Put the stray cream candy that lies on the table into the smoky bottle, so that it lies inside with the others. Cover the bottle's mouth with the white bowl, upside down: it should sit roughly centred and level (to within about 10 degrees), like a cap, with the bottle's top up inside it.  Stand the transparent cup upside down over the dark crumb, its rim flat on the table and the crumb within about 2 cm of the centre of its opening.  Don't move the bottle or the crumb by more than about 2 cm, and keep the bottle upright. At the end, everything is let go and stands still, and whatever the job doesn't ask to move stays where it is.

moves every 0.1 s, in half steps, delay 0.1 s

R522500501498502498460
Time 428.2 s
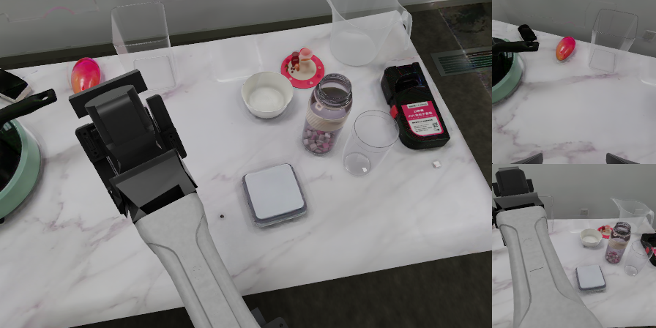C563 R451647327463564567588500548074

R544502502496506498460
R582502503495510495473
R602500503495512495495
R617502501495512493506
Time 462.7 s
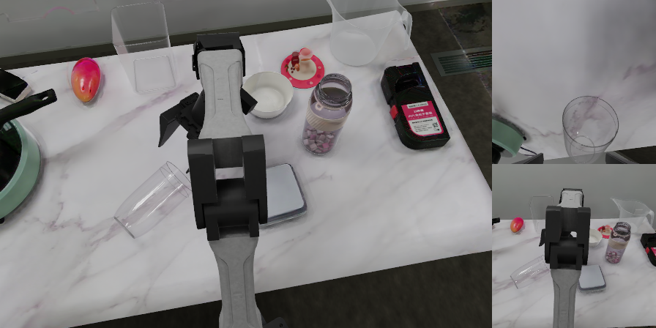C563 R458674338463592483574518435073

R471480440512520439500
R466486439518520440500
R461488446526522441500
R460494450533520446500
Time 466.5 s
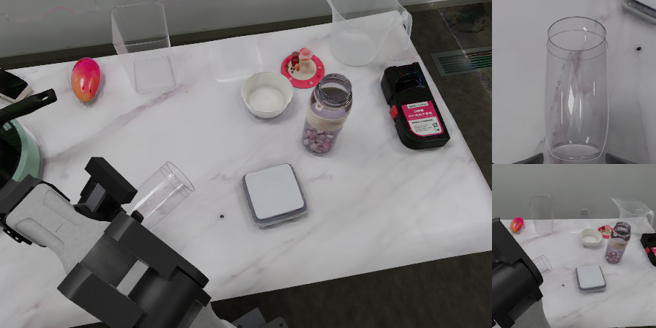C563 R433692310538583541573501432073

R516514514
R515510512
R513506510
R511502509
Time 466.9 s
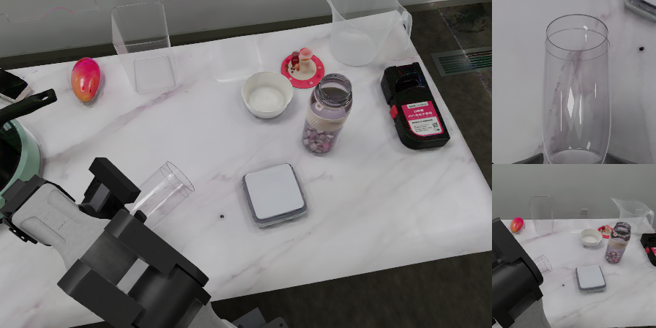C563 R434693310538583541574500432073

R511500509
R511500509
R509500509
R507500507
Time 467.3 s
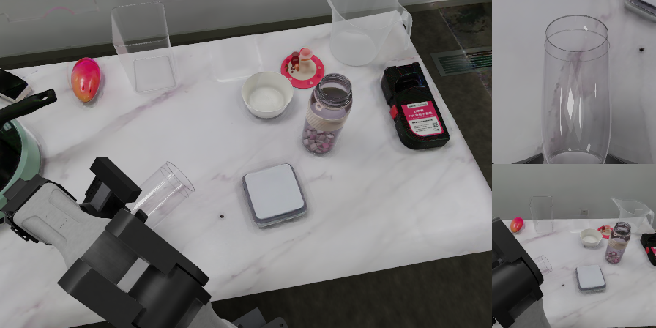C563 R435694311538583541573500432073

R503500504
hold
hold
R500500500500500502460
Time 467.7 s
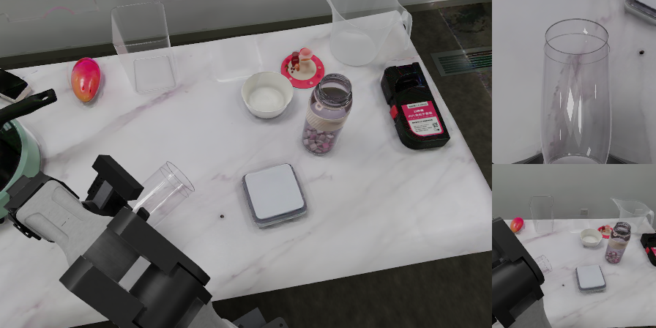C563 R436694311538583541574499432073

R500500500500500502460
R502500498500500500460
R502500498500500500460
R502500498500500500460
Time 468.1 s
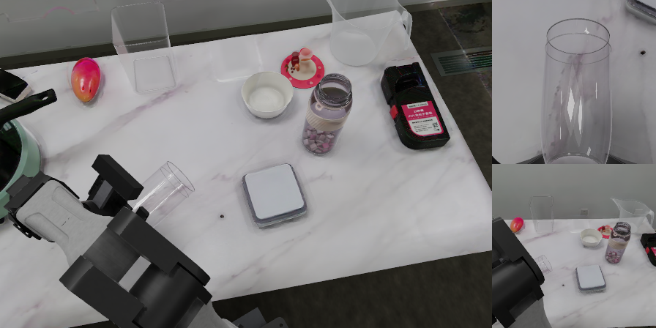C563 R435694312538583541574499433066

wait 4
R502476498500502502490
R504452499
R514420502499510522490
R510388513502518545490
R516374518504526565490
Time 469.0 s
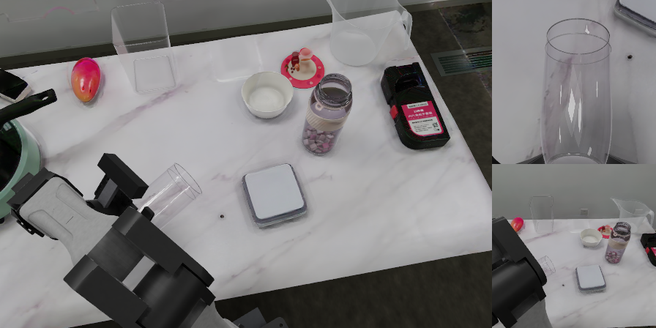C563 R440688312537585537570500428066

R527384510501528571490
R533410498493528572490
R531428492489526571490
R525434491489526573490
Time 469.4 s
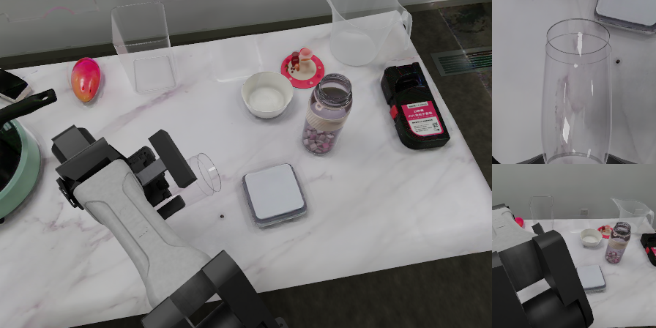C563 R449673316513594532549522416066

R523432491491524573490
R519432490491522571490
R517430492493522572490
R515432494493520572490
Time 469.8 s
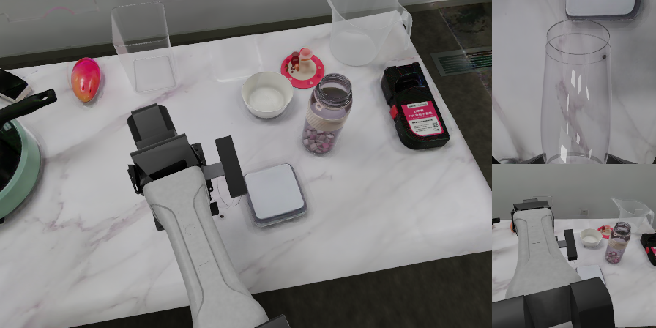C563 R458665317489595528521529407066

R515432494493520572490
R515432494493520572490
R515432492493520572490
R517432494492520574490
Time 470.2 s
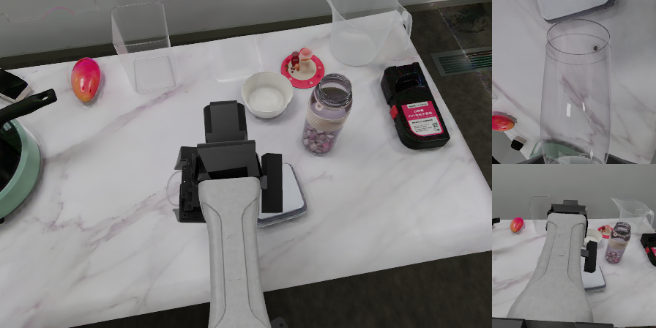C563 R467659319464589526492525404066

R519430496494520574490
R524436501494520576490
R528444506494520576490
R531474512497518570490
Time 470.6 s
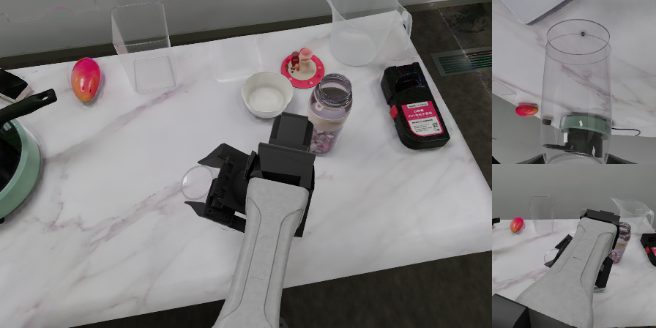C563 R475653319441575529468511406066

R532494514500518564490
R517512510504510545490
R503520510509502527490
R491504507510498515490
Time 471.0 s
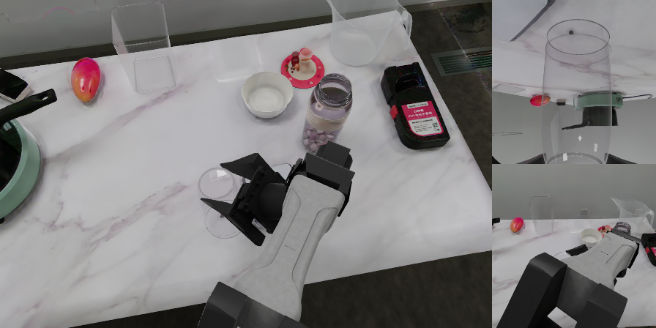C563 R480659320428560533458499409066

R491490505509498511490
R493482505507500507490
R495482505507500507490
R495482505505500507490
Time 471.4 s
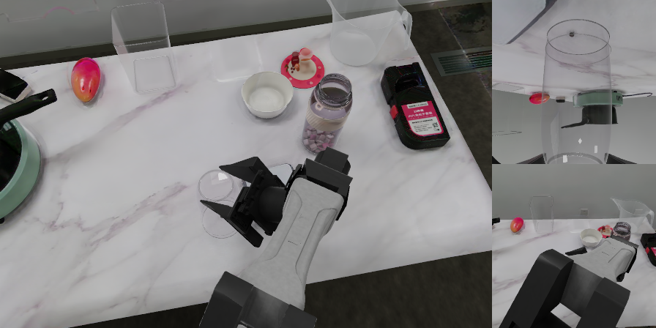C563 R480660320426559534458499409066

R495480505505500505490
R498484504505500505490
R498486504
R498488504
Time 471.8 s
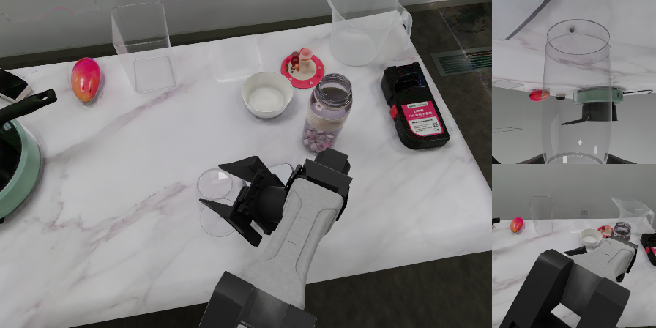C563 R480659321425556534458499409066

R500492502
R500494502
R500494502
R500494502
R502496502
R502496502
R502496502
R502496502
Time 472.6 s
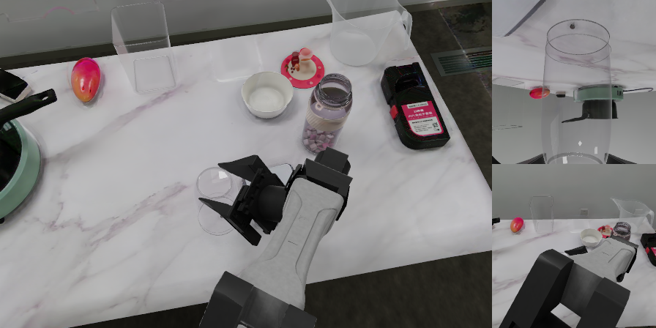C563 R480658321424555535458500409066

hold
hold
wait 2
R502512498
R504520499502500498490
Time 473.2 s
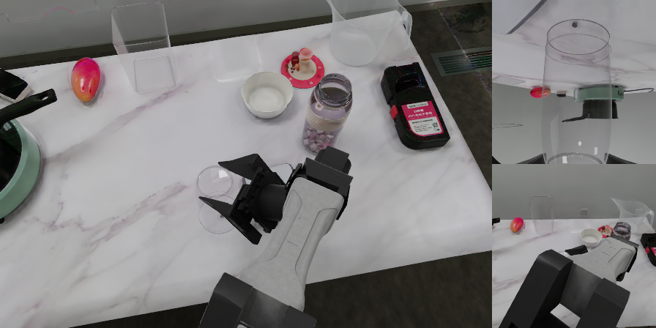C563 R480657321425556535458501409066

R502524496
R501530492500500502490
R499534490
R500536488
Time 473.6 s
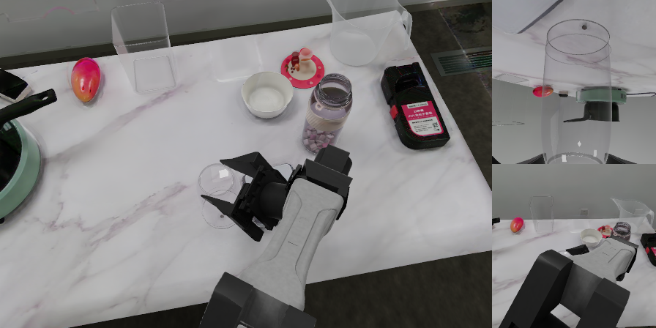C563 R480659322426556538458506409066

R499532490495500505490
R499534490493500505490
R499536490493500505490
R497534490491500507490
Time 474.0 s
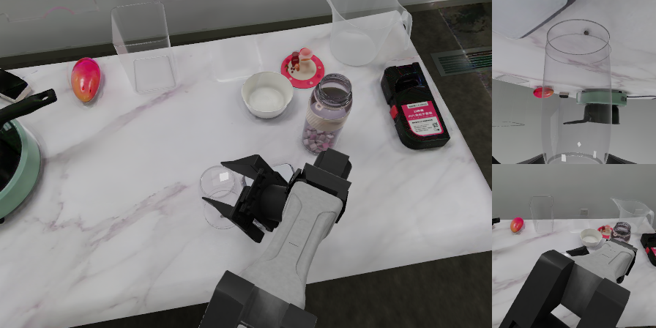C563 R481660322426556539458508410066

R497530490491500507490
R497526490491500507490
R499526490491500507490
R497526490491500507490
R497526490491500507490
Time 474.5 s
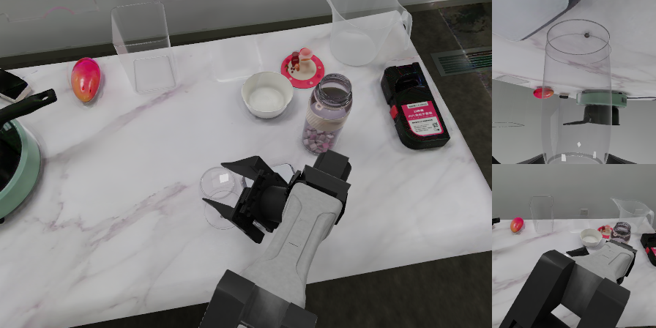C563 R481662322426555539458507410066

R499520492493500505490
R501510496
hold
hold
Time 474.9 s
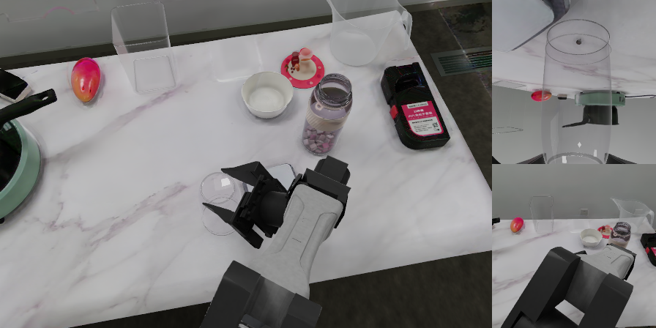C563 R481664321425555537458504409066

hold
hold
hold
R500502500498500500514
R500502500498500500508
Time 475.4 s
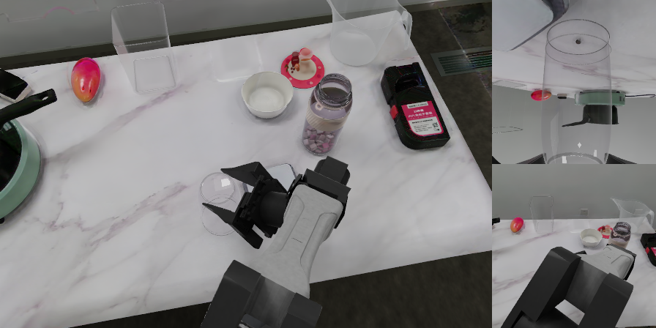C563 R480664321425554537458503409066

R500502500498500500508
hold
hold
hold
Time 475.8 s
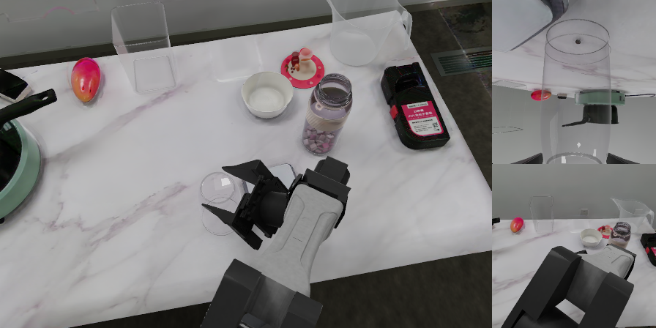C563 R480664321425554537458503409074

hold
R506488497
R511474493
R521456497501500494500
R529442506507498489500
R531436528505500476485
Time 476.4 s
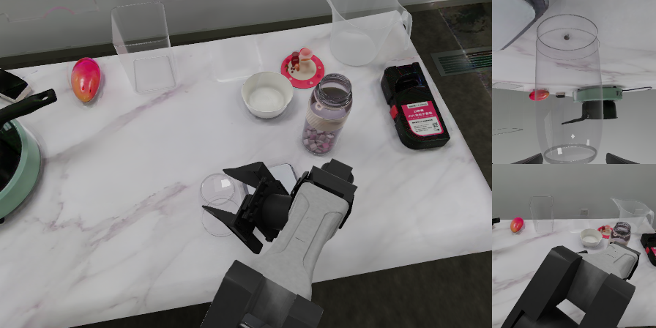C563 R482659319423554535457497410074

R530438546501502464485
R527450568492508451500
R522464579483514443500
R521488587478518437500
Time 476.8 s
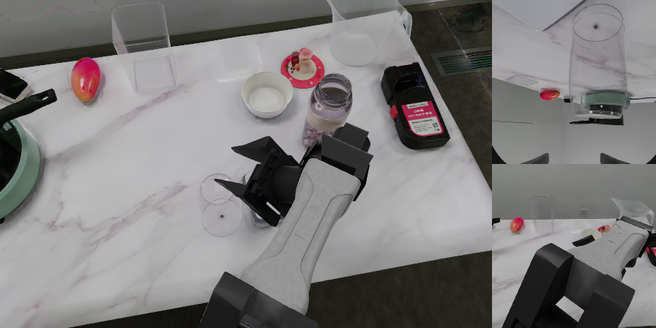C563 R486649328436568536457508410060

R526504592479522431500
R531522589484522423500
R535532587490520418500
R538540582493516414500
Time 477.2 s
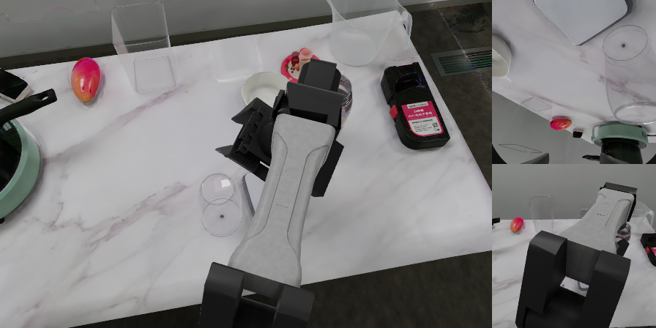C563 R486651342465588532459516410060

R540544578495512413500
R543544576497506411500
R543540574498502409500
R543536574498498409500
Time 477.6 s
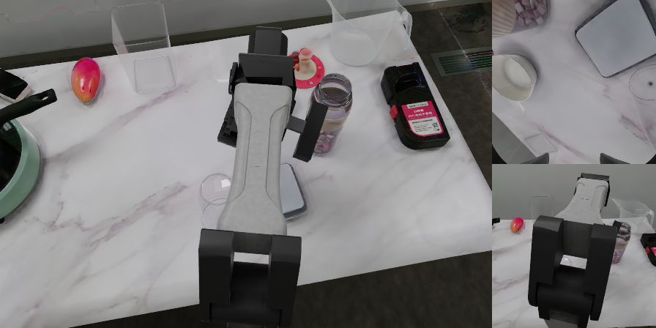C563 R488661353504596526470526408060

R541532572498496407500
R539528570498492407500
R538524567496488407500
R536520567494486408500
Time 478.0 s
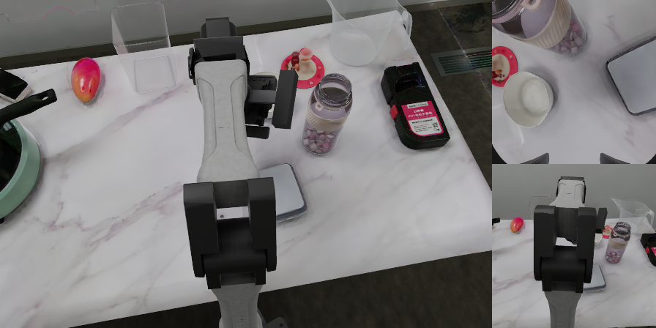C563 R491671363543587523489530405060

R532516565492484408500
R527510560489484414500
R521502555488484418500
R516492548495486433500
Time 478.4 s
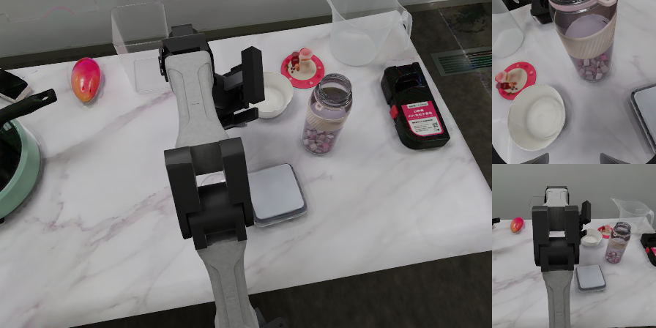C563 R495680371573565520510520402060

R513484542497488443500
R507476527501492464500
R501474520505494478500
R494474513506496489500
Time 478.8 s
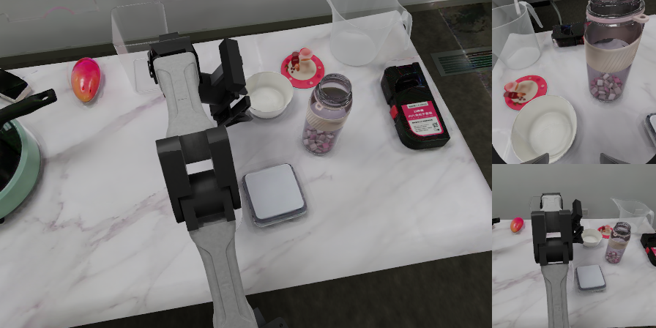C563 R497681375584549522517514403060

R493478509505496493500
R489482511505496495500
R489486507502496496500
R489488507
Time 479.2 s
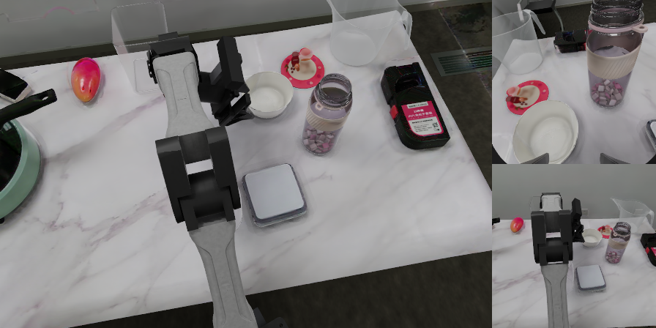C563 R498679376585547523519514403060

R491492505
R496496503
hold
R500504500
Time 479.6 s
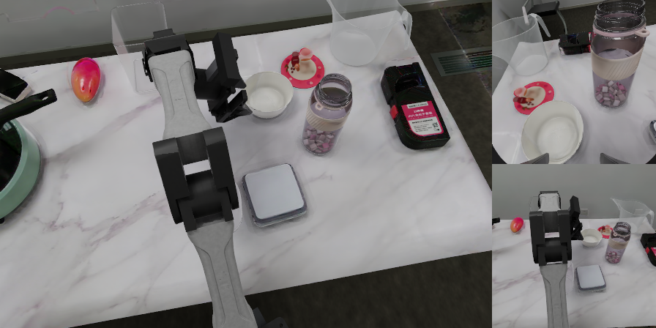C563 R496677377585546525520516403060

R500506498
R500506498
R500504498
R500504498
R500504498
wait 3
R512504500500500498466
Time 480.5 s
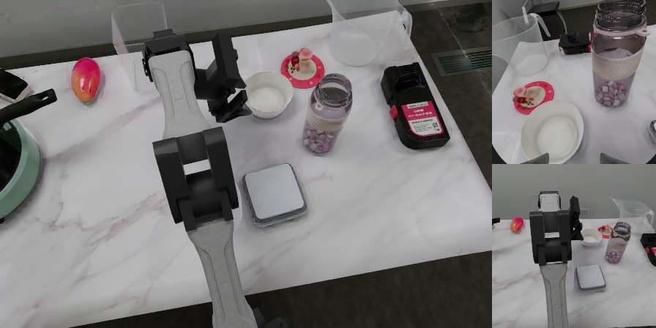C563 R496677377585546525520516403060

R522504503502500498466
R534504500505500495481
R544494500507500491500
R551478495512502487500
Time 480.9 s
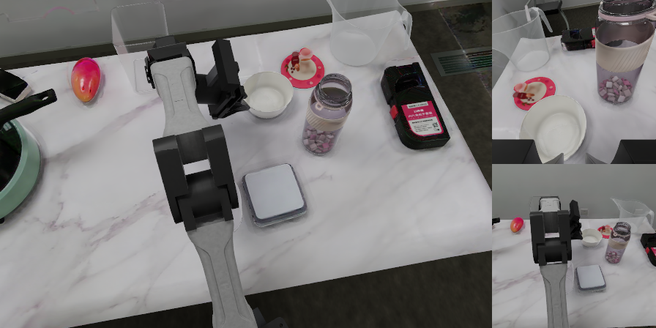C563 R497685378585545527522516404026

R559458496516502486500
R555448497520502484500
R551450495518502484500
R548458490514504484500
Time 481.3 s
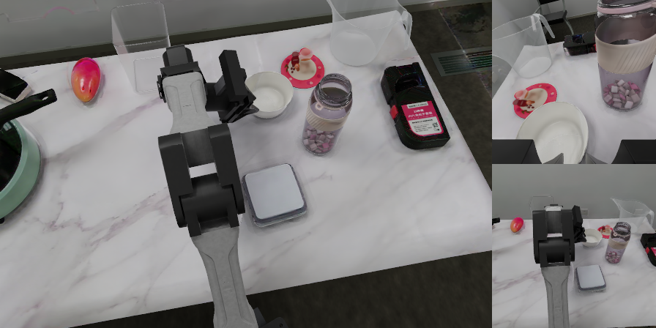C563 R502686380587537532524524406026

R548464488512504483500
R546466490512504483500
R546466488512504485500
R546470488508504487500
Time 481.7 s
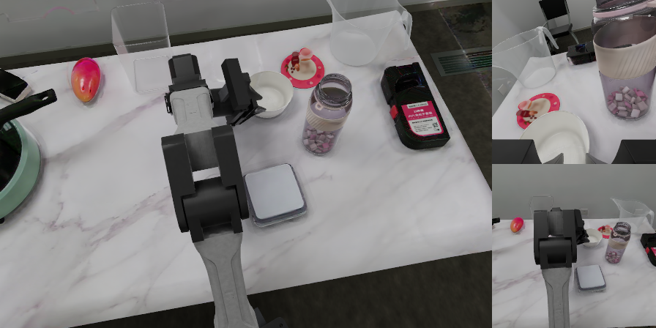C563 R506687381589528535526530408026

R546478488506504489500
R546488488501504490500
R544496488499502494500
R540502487
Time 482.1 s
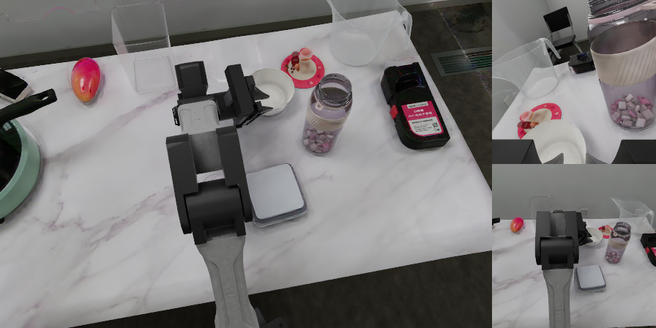C563 R510687382591521535527533410026

R534504488
R527504493
R520502499
R518506498
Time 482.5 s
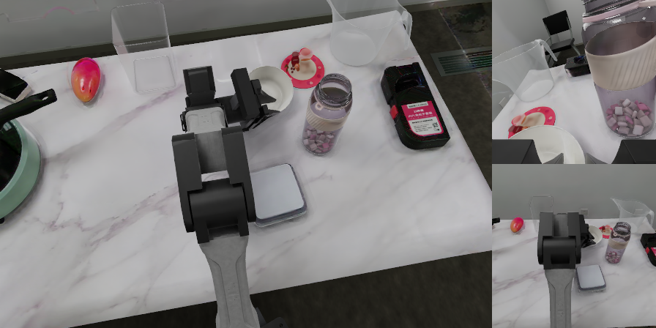C563 R513689381592520534527531409026

R518514498
R519514496
R517510496
R515512494
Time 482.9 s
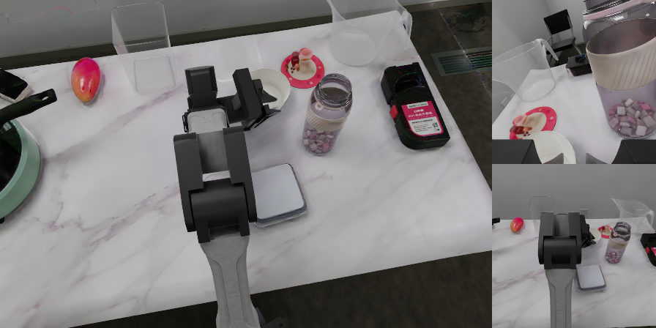C563 R514689381591520535528532409026

R515510494
R515510494
R515510494
R513506496
